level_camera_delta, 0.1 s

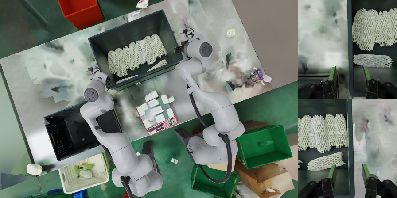R 216 961 426, -17 88 44, 93 0 37, 55. L -338 966 196, -17 90 41, 93 0 38, 55. Camera 1355, -1 100 6, 100 1 0

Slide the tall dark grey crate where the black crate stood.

R498522502499500500500 L499521503501501498501
